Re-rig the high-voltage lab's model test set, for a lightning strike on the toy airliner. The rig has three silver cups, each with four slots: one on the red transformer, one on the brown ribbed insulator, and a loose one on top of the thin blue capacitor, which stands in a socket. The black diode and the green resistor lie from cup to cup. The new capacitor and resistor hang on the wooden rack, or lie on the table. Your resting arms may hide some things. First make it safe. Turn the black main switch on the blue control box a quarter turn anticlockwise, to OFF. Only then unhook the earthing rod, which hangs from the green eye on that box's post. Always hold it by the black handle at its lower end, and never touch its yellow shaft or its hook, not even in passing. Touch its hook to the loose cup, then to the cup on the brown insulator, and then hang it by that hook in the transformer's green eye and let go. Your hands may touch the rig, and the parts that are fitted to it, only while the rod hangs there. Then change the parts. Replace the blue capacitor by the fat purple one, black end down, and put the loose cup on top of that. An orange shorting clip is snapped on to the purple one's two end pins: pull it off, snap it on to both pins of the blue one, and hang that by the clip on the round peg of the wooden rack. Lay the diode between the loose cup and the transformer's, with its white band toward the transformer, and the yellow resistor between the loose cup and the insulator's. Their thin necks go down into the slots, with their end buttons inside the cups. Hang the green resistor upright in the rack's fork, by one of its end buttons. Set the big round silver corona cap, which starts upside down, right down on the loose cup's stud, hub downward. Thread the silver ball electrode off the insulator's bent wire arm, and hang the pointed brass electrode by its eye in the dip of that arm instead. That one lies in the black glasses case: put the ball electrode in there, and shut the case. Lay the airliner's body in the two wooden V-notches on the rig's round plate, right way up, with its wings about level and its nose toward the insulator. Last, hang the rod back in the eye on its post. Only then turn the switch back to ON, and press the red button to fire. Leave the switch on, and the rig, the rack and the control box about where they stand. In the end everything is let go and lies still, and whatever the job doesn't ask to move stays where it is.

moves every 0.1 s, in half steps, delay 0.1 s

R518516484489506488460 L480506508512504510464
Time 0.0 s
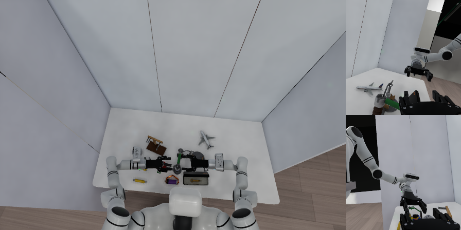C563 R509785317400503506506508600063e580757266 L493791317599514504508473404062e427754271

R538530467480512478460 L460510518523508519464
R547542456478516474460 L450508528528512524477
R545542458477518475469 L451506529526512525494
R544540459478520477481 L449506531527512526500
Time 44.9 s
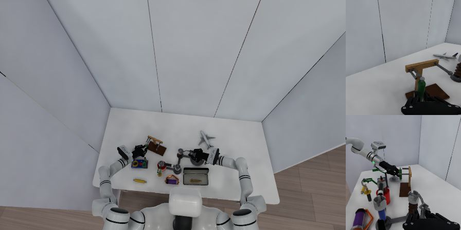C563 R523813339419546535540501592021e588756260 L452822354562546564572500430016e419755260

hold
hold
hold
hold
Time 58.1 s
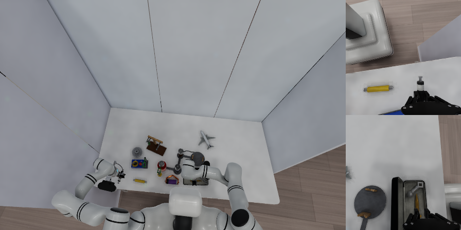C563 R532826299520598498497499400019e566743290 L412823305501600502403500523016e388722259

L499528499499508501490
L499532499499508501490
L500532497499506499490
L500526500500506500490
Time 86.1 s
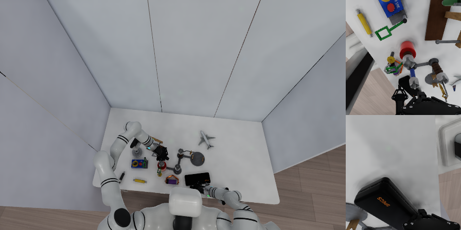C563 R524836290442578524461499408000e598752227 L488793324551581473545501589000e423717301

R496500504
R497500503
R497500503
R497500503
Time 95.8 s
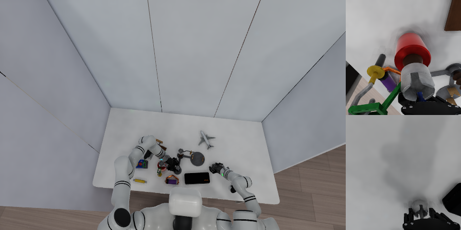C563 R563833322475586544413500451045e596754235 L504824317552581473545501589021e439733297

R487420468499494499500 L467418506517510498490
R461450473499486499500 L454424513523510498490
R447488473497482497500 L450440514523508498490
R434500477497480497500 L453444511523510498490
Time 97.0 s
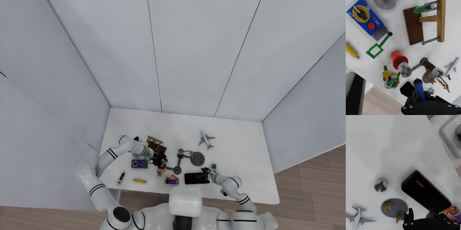C563 R536821309464588532433500426045e595755239 L482793321552585494560468573021e404718288

R441500484501476501500 L430488510521510502490
R447500484501476501500 L430494513523510501490
R447498484500474503500 L427498510521508502490
R466500490500484503500 L456498506511504500490
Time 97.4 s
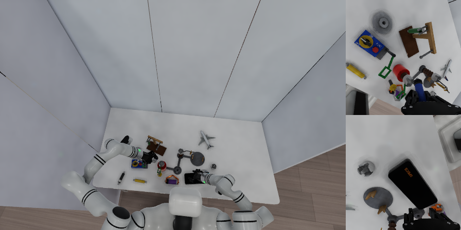C563 R524821305458587525447499415045e593757244 L468791324551586504566458562021e395715279

R478500494501490501500 L456498506511506500490
R476500492501488501500 L440498509518510502490
R471498492500486503500 L426502512521508502490
R482500495499492501500 L454500507513504502490e486510464
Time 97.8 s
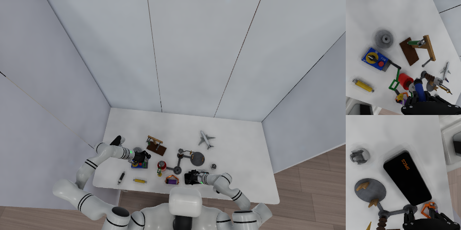C563 R519821304455587522456499410045e592757247 L457791326550586511571451551021e390715271

R482500495501494501500 L453500506511504503490e488510467
R479500492501490501500 L443500507518510502490
R475500493501488501500 L428502507520508503490
R483500497500492500500 L453500506511504503490
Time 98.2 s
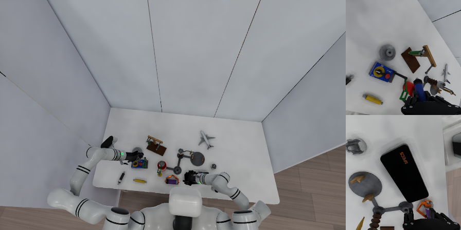C563 R515821302453586519462499408045e592757250 L445791328549585519575447540021e388716263

R480498494499492501500 L454502507513504505490
R475500491500486503500 L442502511522510506490
R471500489501486501500 L435506509520508506490
R468500492501486501500 L442516508522510509490
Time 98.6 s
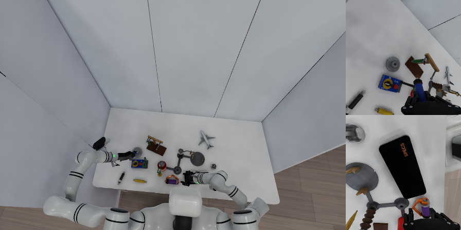C563 R511821301451586516468499405045e591757253 L435792330548584526579446530021e386716257

R466500490500484503500 L446526510528512512490
R469506490500486503500 L455538504529512517490
R473514492501488501500 L466544505529512517490
R478516494501490501500 L474546505529514517490e519550450
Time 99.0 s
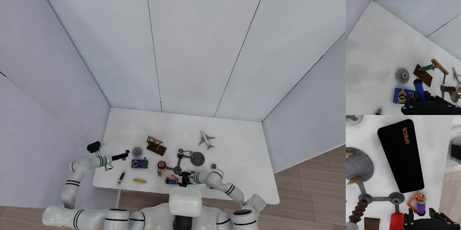C563 R505822299448585511479500402045e588757257 L423798332541582539587452510021e386721247

R479514495500492503500 L476546503529512517490
R480512494500492503500 L480548502529512517490
R483512494500494500500e499496517 L479548504529512517490
R485510495500494500500e499494517 L477548505529510517490
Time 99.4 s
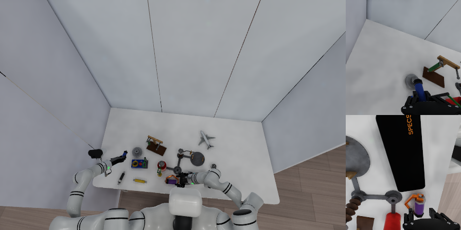C563 R502825298447584508485500401045e587758258 L418807333536578551592462492021e390729239

R490510498501494501500 L477548505529510517490
R496508498 L477548505529510517490
L477546505528510515490
L479546506528510515490
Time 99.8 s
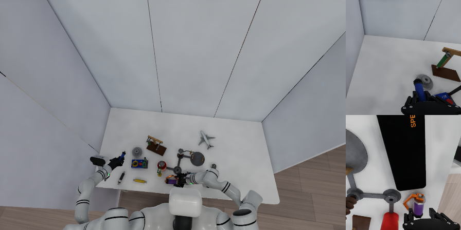C563 R499826298446584507488500401045e586757260 L412817334531570564595481475021e398740232

L481546506528508512490
L496526504515504505490
Re505494511 L504522504507500499490
Re505494511 L498524507508502503490
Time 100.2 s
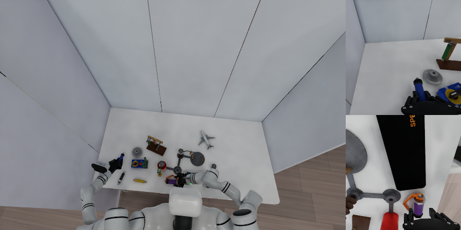C563 R499827297446584506488500401045e586757260 L408827334529562573594496466021e408749233

R504500504 L500528503506500500490
L501518507506502500490
L500514506
L501506504
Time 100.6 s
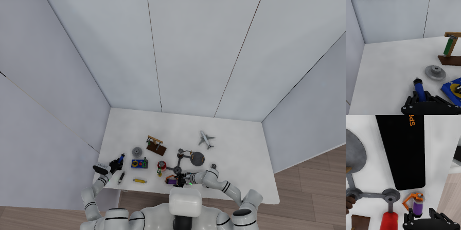C563 R499826297446584506488500401045e587757261 L407832334529560575594500465021e411752237

L501504504
L501506504
L501508504
L501508504
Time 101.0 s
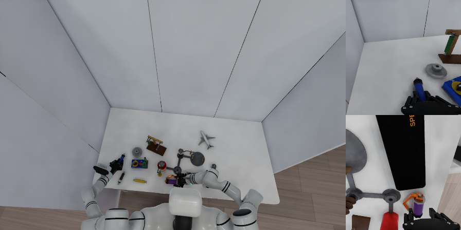C563 R499827297446584506488500401045e587756261 L407834334529560575594499465021e411752239

L501508504
L503502503
L503500503
hold
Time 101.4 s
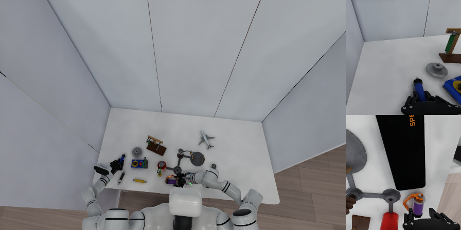C563 R499827297446584506488500401045e587756261 L407836335529559575594499465021e412753242

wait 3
R493512501500500500496 L500500500501500501514
R487524501 L500500500501500501509
R480526499 L497498500500500500507
R480522499 L496498501
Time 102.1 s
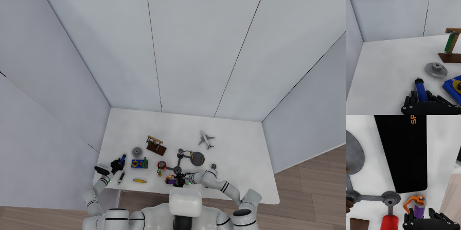C563 R498830298446584506488500401042e586757261 L407836335529559575593499465030e412753241

R482518501 L492484483
R484514501e492498515 L487470466
R487512501e497496517 L500462453503508497500
R493510504 L520454454507516493500
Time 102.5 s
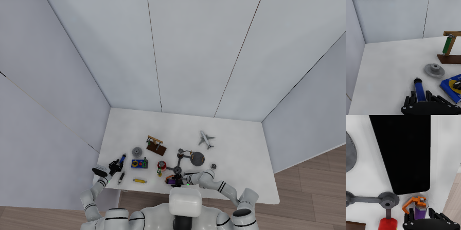C563 R495834297446584506488499401042e583758262 L406833332529559576594499465030e411752237

R496508501 L521464470506512492500
R492506500 L528466480506514492500
R492506500 L547458483509520489500
R492506500 L539464486509518489500
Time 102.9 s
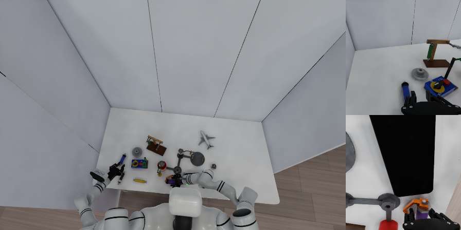C563 R494836298446584506488500401042e583757264 L413824325542552574588496453030e409750232

R493502498e502494514 L539466483509518489500
R496500498e505492517 L549458485510522488500
L541464489509518489500
L541466489510516488500
